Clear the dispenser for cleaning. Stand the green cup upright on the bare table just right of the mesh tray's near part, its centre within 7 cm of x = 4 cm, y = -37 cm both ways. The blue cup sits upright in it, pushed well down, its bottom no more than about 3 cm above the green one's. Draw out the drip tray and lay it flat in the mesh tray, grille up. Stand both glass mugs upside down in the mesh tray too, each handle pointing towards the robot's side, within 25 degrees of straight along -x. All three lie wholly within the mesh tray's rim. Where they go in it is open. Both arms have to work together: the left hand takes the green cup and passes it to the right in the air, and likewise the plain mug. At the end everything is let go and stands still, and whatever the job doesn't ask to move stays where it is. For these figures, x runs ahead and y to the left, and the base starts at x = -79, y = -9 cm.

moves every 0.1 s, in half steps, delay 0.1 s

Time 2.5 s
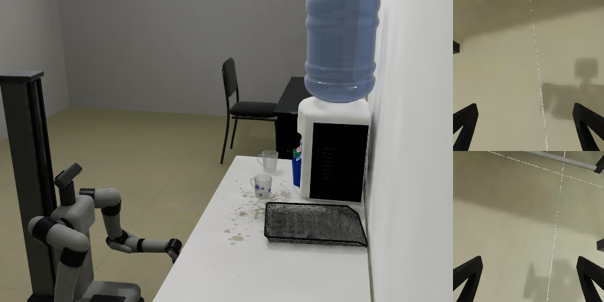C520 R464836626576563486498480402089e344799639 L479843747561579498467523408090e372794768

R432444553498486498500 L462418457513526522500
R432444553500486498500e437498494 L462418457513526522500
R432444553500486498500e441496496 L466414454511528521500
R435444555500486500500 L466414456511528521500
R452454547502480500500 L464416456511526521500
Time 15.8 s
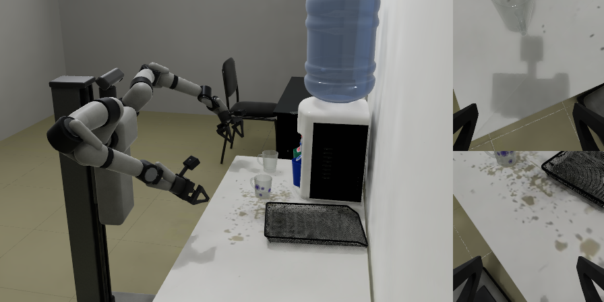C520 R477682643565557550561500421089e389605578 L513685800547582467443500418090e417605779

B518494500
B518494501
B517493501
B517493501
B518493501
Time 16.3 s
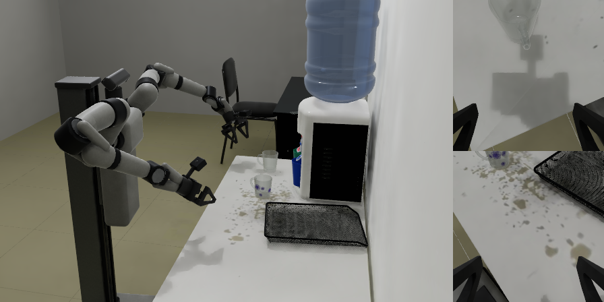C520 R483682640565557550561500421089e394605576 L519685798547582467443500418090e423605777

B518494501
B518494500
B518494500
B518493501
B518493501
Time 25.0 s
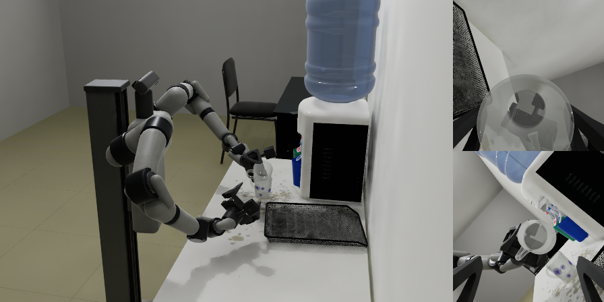C520 R520678639552461576567574492089e442636560 L533673672543494410467406491072e459620764

L494498466488498503500
L499488470490498501500
L499486474490500501500
L498490480490500501500
L500490482492498501500
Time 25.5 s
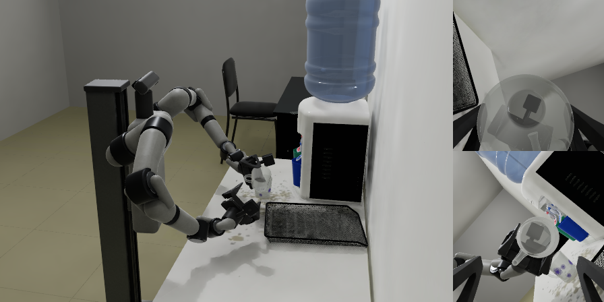C520 R520678639552461576567574492089e442636560 L532674664543488410470405498072e462627763

L500490484492498501500
L498488482492500501500
L498490482492500501500
L501488488e500516502
L501488494e498510502
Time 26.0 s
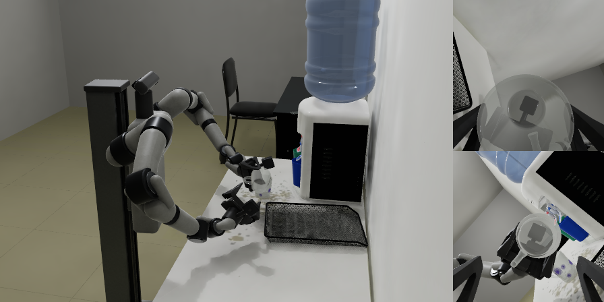C520 R520678639552461576567574492089e442636560 L531674661544485411471404502072e464630763

L500490498
L498496500
L500492500
L500492500
L500492500
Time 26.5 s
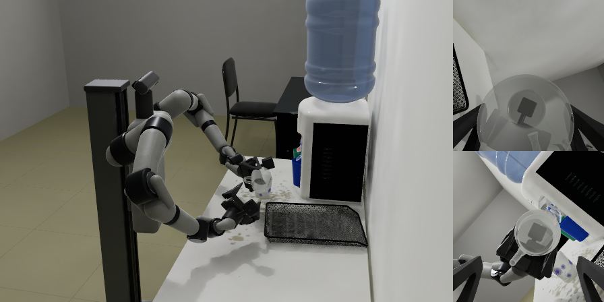C520 R520678639552461576567574492089e442637560 L531674660544484412472404503072e464632763

L500492500
L500492500
L500492500
L500494500
L500496500
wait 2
R520490514
R539482528
R545472545
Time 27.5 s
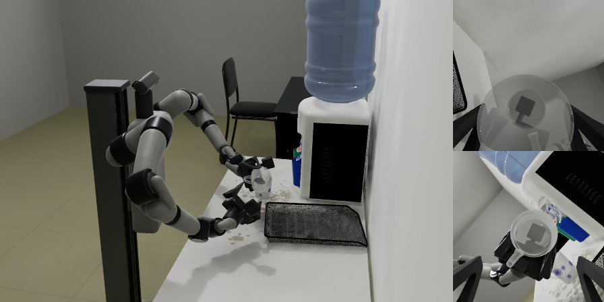C520 R522677640552461576566574493089e443637561 L531673660544484412471404504072e464632763

R542466553
R526476537
R515482524
R514490518
R510490513498500500494
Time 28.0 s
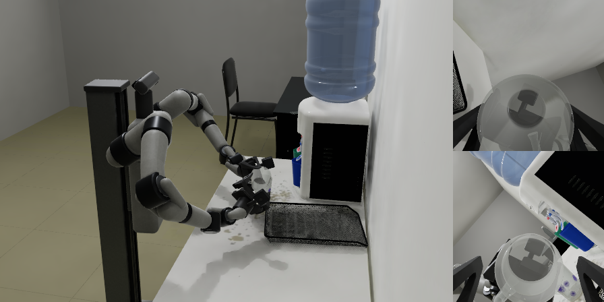C520 R529673649552461576566574493089e448641563 L531673660544484412471404504072e464632763

R505492506498500500494
R502496500498500500488
R502498500498502500488
R500496500498502500488
R500496500498500500488
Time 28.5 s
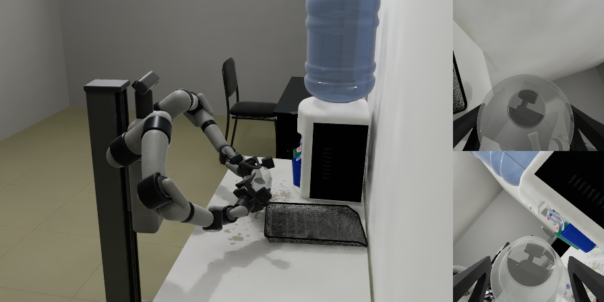C520 R530672650552461576566575493070e449641563 L531673660544484412471404504072e464632763

R502496498498500498488
R500496500500500500488
R498498500500500500488
R500498500500500500494
R500500500500500500494
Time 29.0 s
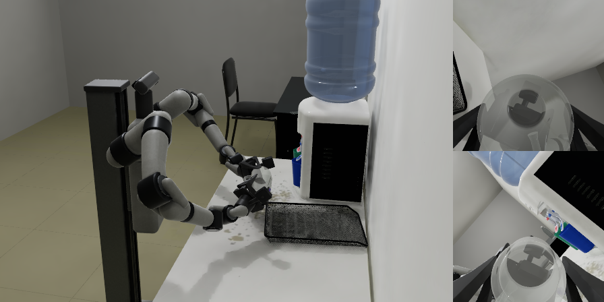C520 R530672650552461576566575493060e449641563 L531673660544483412471404504073e464632763

R500498500500500500494
R500498500500500500504
L500498500500500500519
L500498500500500500519
L500500500502500500512
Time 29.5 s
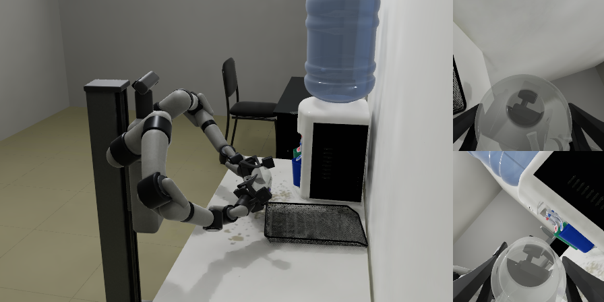C520 R530672650552462576566575492060e449641563 L531673660544483412471404504083e464632763

hold
R498496502
R498496502
R500496502 L489506525
R500496502 L476510551
L472514570504500500500
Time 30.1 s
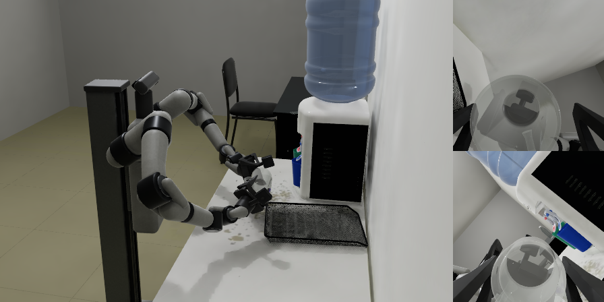C520 R530673650553462576566575492060e449641563 L530672663543483412469405504090e462630764

L472514570506502499500
L474514569508502497500
L483512546506500499500
R510500501490500501500 L495510541517504494500
R522502501480500502500 L501506546529508489500
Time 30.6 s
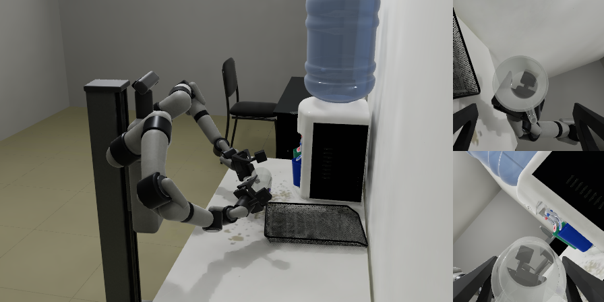C520 R531673650553463576565575491060e449640563 L524675676541486410467406499090e455619766

R535496504470500501500 L511504557536508484500
R543496503462500502500 L515502557536508484500
R545494507460498503500 L512506553537510486500
R545492507462498500500 L512506553537508486500
R547492507462498500500 L514502555536508484500
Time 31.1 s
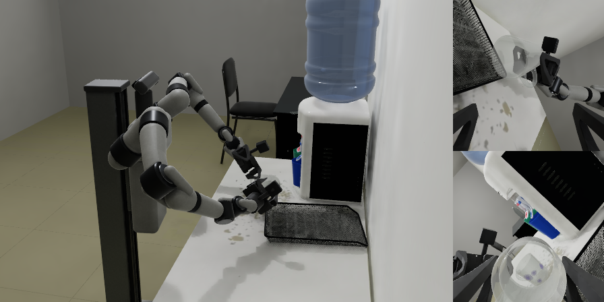C520 R539676649555490583561573468060e453633564 L525676687531508405454414478090e451611765

R547492507460498501500 L510504553536508484500
R549488508460498501500e525478511 L512504555536508484500
R549488508462498500500e528482515 L512504555535508486500
R547492507462498502500 L514504555535508486500
R543498509462498502500 L512504555536508484500
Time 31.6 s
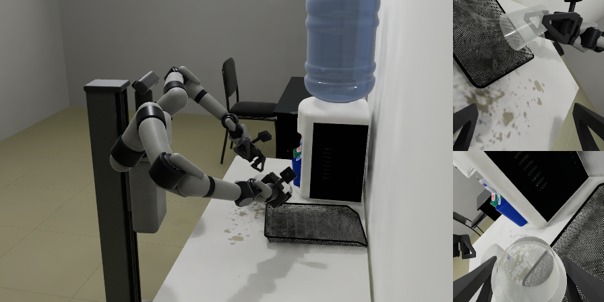C520 R550678650553522582558560446060e459627567 L527676699524533409439432460090e447605764

R551490504462500500500 L512502555536508484500
R551486508462498500500 L513500557534506484500
R550486510460498501500 L513502557534506484500
R550488510462498500500 L512502555535508486500
R550488510462498500500 L514506551535508486500
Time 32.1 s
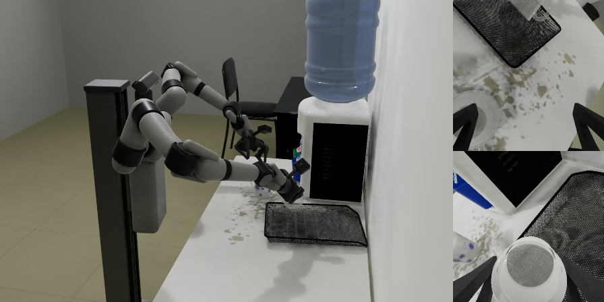C520 R561681650550552569556541428060e469621576 L529677710522555420426456449090e444601764

R551488508462498500500 L513512547534508484500
R550488510462498502500 L510526537534508484500
R550488512460498503500 L511532525534508484500
R550490514460498501500e547490571 L509538511532510484500
R550492514462498500500e543494578 L509542509533510486500
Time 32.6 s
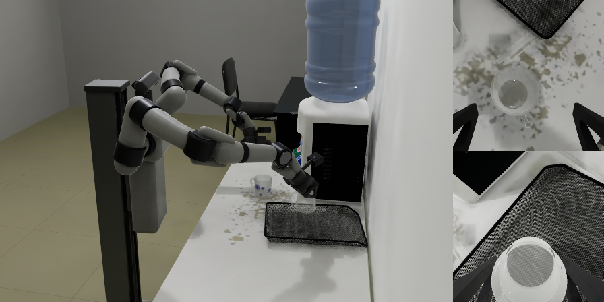C520 R573682650547576546555515418060e480617590 L533682720526575439417485446090e444600763

R536514512476498501500 L504534504523506491500
R521530510488498499500 L502518500513504494500
R512534503494500501500 L502512504508502497500
R512530499494500501500 L500512502506502497500
R506524501 L500508500
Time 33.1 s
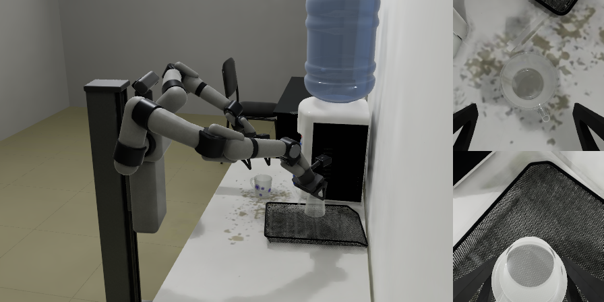C520 R580688651546583532556501417060e487619601 L534688722529582450414499449090e446601764

R505514506
R506510503
R506510501
R504510500
R504510502
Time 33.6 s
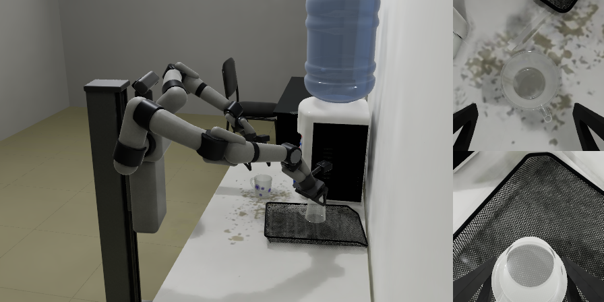C520 R581693651546583532556501417060e488622603 L534689722529582451414500449090e446602764

R504508502
R504502502
R502498502
R502496502
R502494502
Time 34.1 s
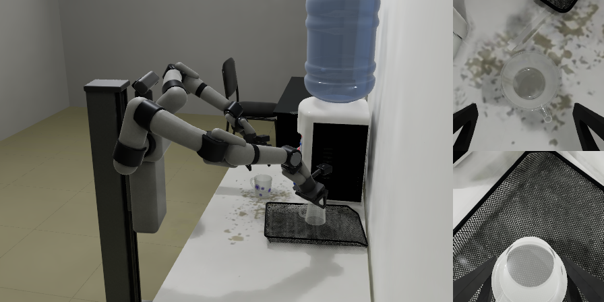C520 R581695651546583532556501417060e488623603 L534689722529582451414500449090e446602764

R504494500
R504494500
R502494502
R502494502
R502496502
R502496502
R502496500
R500496500
R500496498
R502500498 L505516487
R502506498 L511536475
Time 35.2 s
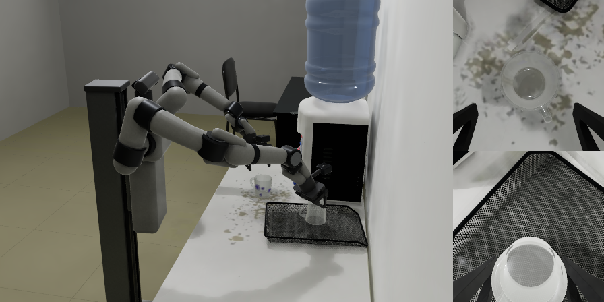C520 R581695651546583532556500417060e488623604 L534690721530582451414501449090e447603764

R500510498 L512552464
R498516500 L512556466
R498518502 L512542481
R496518502 L511528489
R496512502500500502519 L510510501502498500494
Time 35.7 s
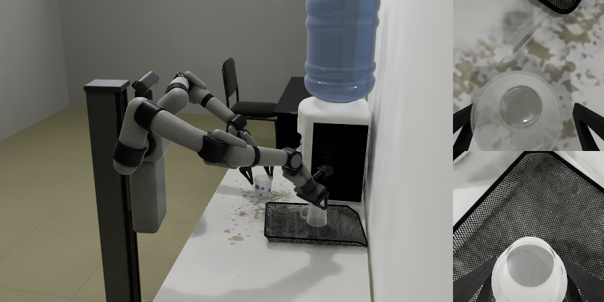C520 R582697651547583532556500417060e489624604 L536701713528582450413499450090e454611765

R496506502500500502519 L507500505502498500494
R496504500500500502513 L503498508502500500488
R496504498 L503498508500500500488
R496504498 L503496506500498500488
R496504498 L503498508500498500488
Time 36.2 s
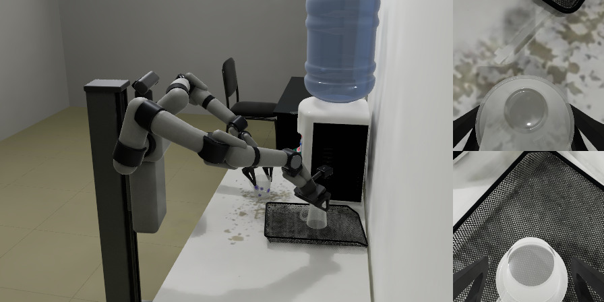C520 R582697651547583532556500417077e489625604 L537702713529582450413500450072e455613765

R496504500 L503498506500500500488
R496504500 L503498506500500500494
L500498502500500500494
R485476490 L494476501493498505494
R472452481 L492454499483496508504
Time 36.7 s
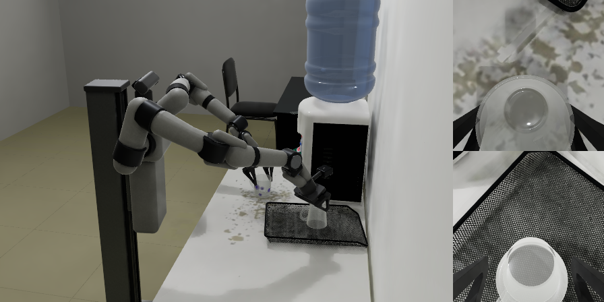C520 R581697652546582532556501417077e488624603 L537702713528582450414499449072e454612765

R456428465508502497500 L490430499475492509500
R446420452514504496500 L494412497469490510500
R448450448524506497500 L494422485467492510500
R457476455532506496500 L497438472467492510500
R453496461538504500505 L498458462467492510500
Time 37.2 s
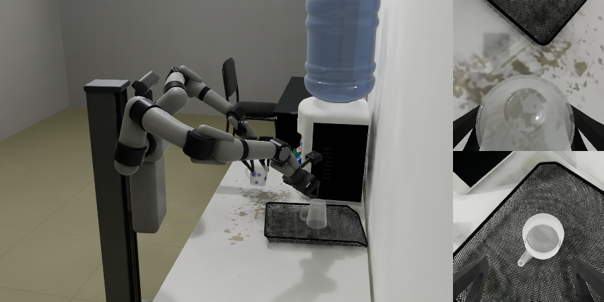C520 R570681646549575544557510418077e478616586 L533688711524570433419476446072e449606765

R446504466538504502505 L499470454467492510500
R448498470538504500500 L498478448467492512500
R450494471540504500500 L496482442465492514500
R452496467540504500500 L497482440463492512500
R450498467538504502500 L497482440463494512500
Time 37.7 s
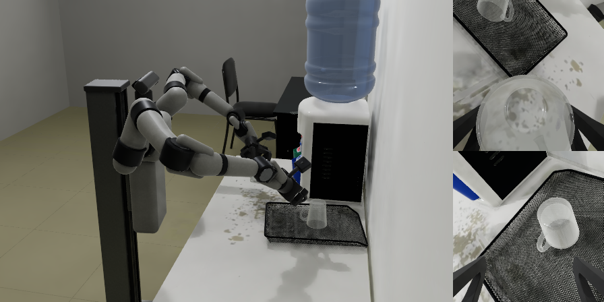C520 R559678640552554567557537426081e463618571 L533681700525551418428453449072e450607765

R450498469538504502505 L496482442463494512500
R451494473540504500505e444516466 L497480442463492512500
R450496471538504500500e446516470 L496480442465492514500
R450498471540504501500 L495480440465492512500
R452492471540504500500 L495478436463494512500
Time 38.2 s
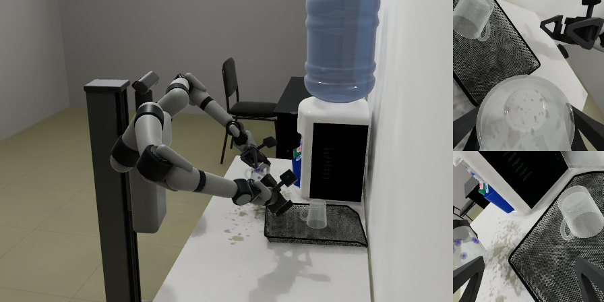C520 R546677634553527581556560443086e450621563 L533680688528528408440431461072e454613765

R453492473538504498500 L493478436463494512500
R448500484538504500500 L493478436463494512500
R447504494540504501500 L491478437461494512500
R445506512540502501505 L493476436461492512500
R448510520538502500505 L491476441465494512500
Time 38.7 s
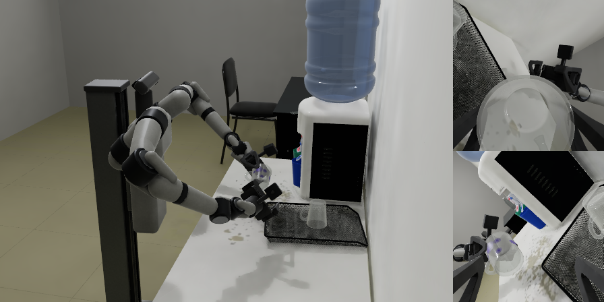C520 R534674631555495584558574466086e441623560 L533676674535503406450416479072e459622765

R464510516524502501500 L491480459477498507500
R471510513518502502500 L494482468480498504500
R476502515520502500500 L497480470480496504500
R474504517520502500500 L494478466481498506500
R476508515516502502500 L495480470482500504500
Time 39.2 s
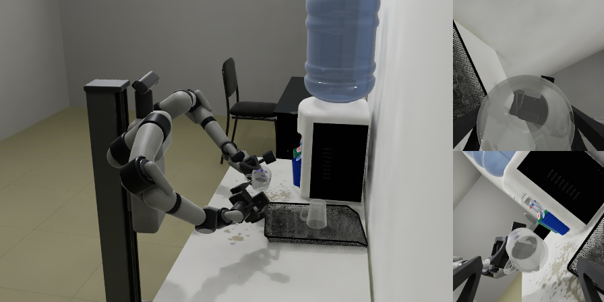C520 R526675635555477580559578482089e440628559 L532675666539489409457410493072e462630765

R481504514512500503500 L495482476486498502500
R487500512510502501500 L496484480488498501500
R489502509510502501500 L494484481488500503500
R485504510512500503500 L496482482488500503500
R487502510512502501500 L496482482490500501500
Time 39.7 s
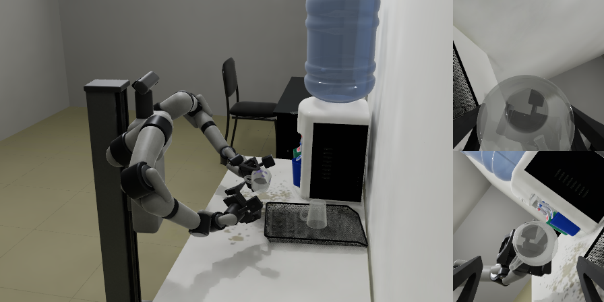C520 R522676637555470578560580489089e439632559 L532675662542483411461408500072e463634764

R489502509510502501500 L496482482490500499500
R493502507506500503500 L494482487492500499500
L495484491494500499500
L495484492
L497484492
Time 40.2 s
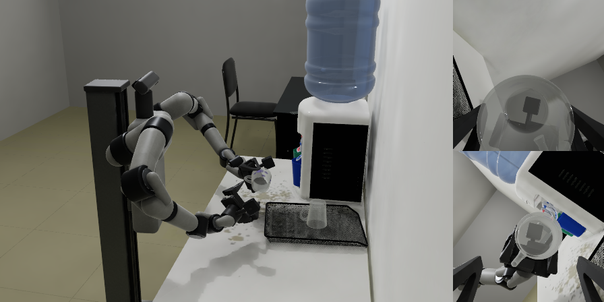C520 R520677639555466576560580492089e440634559 L532674661543480412462408502072e463635763

L497484492
L498488496
L498492496
L500494498
L500496500
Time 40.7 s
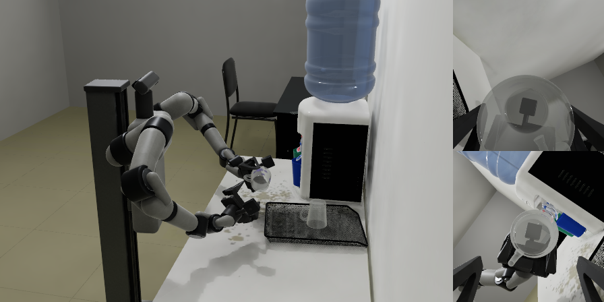C520 R520677639556466576559580492089e440634560 L531673660542478412461408504072e463636763

hold
L500496500
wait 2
R518492518
R536486536
R546478551
R549468555
R534478534
R523488522
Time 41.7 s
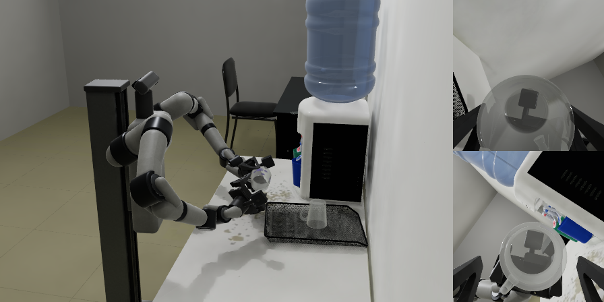C520 R527673649555465576559581495089e445639561 L531673660542478412461408504072e464636763

R520494516
R515492510498502498494
R509490505498500498494
R506496499498500498488
R506496497498502498488
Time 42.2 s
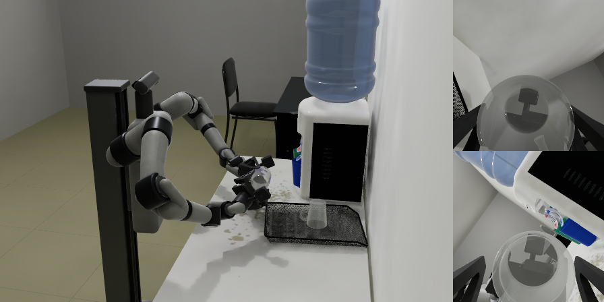C520 R529672653555465576558581495081e448641563 L531673660542478412461408504072e463636763

R506498495498502498488
R504498498498500500488
R502496498498500500488
R502496498500500498488
R504496500500500498494
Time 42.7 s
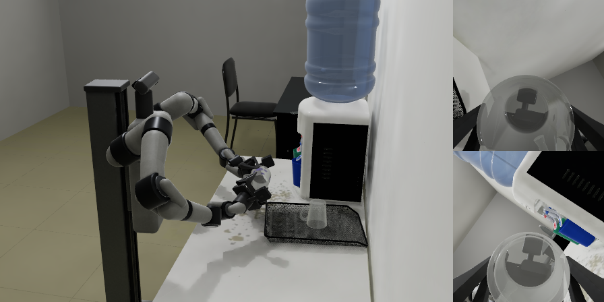C520 R530672652556466576558581494066e448641563 L531672660542478412461408505072e463636763

R502496500500500500494
R502498498498500500494
R502496500500500500504
R502496500 L500500500500500502519
R502496500 L500500500500500502519
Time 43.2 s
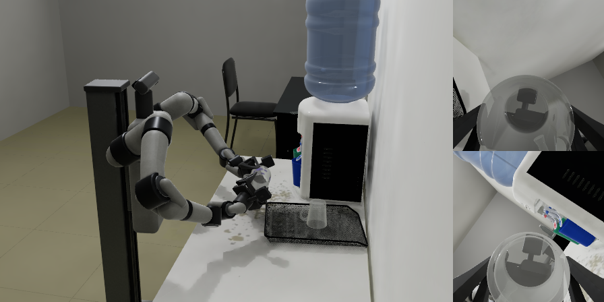C520 R530672652555466576558581494066e448641563 L531672660542478412461408505075e464636763

L500498500500500500513
hold
hold
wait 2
L489506525
L476512553
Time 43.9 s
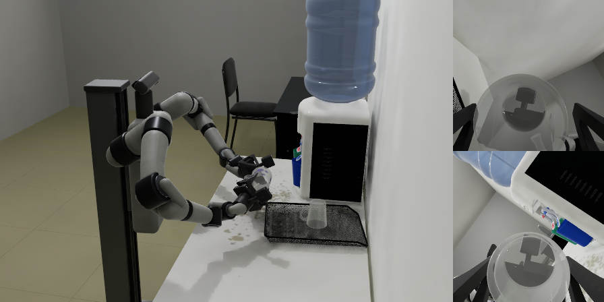C520 R530673652556466576558581493066e448641563 L531672660542477412461408505090e463635764

L474518571506498499500
L474520569508496499500
L478516567508496497500
L483510544
R507500495490500499500 L502506548513490494500
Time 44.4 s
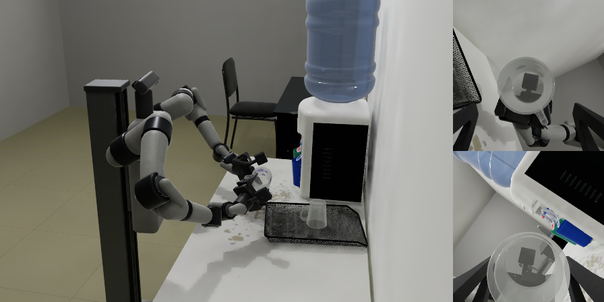C520 R530673651556466576558581493066e448641563 L526676676544481412460409500090e456625766

R517502488482500500500 L513508563523484489500
R515500490484498500500 L512506551519488492500
R520500486476498501500 L516506550521486492500
R530508478464498502500 L521508560529482489500
R524500481473500497500 L515506547521486492500
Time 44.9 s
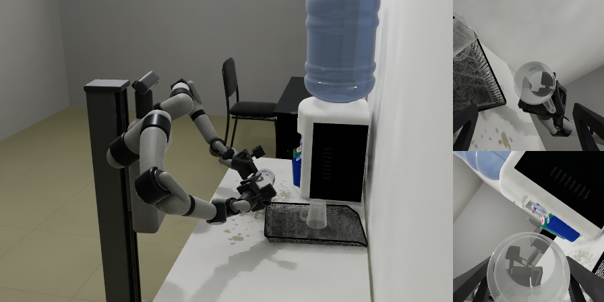C520 R534674650556479580556581482066e449636562 L529678688552491415454413481090e452618766

R526498481473498497500 L515502547519486492496
R528508481466496502500 L519508558525482489500
R524498483474498499500 L515504547521486492500
R530492480473500497500e504484500 L516504549521486491500
R528508483466498502500e506484501 L521508562527482489500
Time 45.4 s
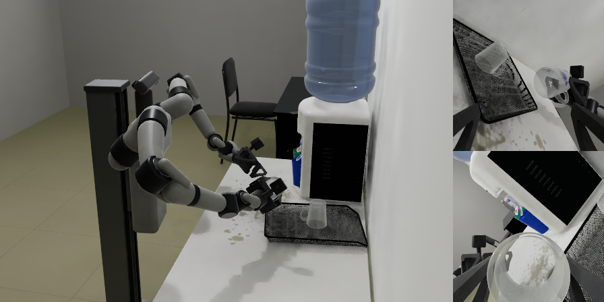C520 R541675644556501583555575463066e450628562 L533679700562500422451422460086e449612766

R522506485476500501500 L516508550521486493500
R524504483474498499500 L516506550521486493500
R530510478466496502500 L519506560527482489500
R528496483476498499500 L516506550519486492500
R530492484475500497500 L514508551519486494496
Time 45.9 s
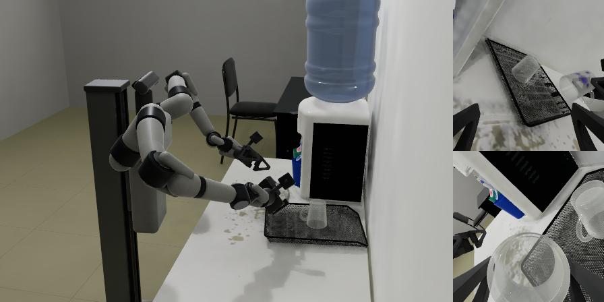C520 R547677639553523581554565446066e452625563 L538681713573509432452436440086e448609766

R530508480464498502500 L519508560527482489500
R525500487474498501500 L516506550521486491500
R532492480475500497500 L516506549519486494500
R533504476466498500500 L521508562525482489500
R526502485476498501500 L516508549519486492500
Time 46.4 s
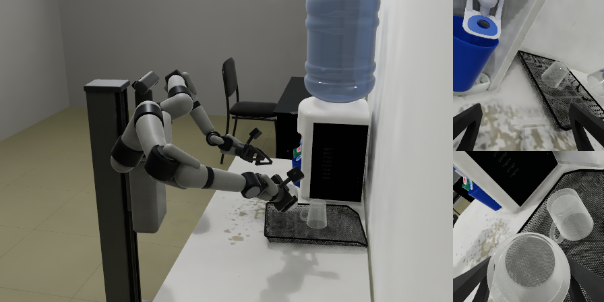C520 R553679635552543574554551433066e456621566 L543682726582515445457453423082e448609765

R530494484476498499500 L519510544519488494500
R532504478468498502500 L528512553525484489500
R528498485474498499500 L526510547519486492500
R532494484475500497500 L523518542517488494500
R534502478470500499500e528498519 L534518548521486490500
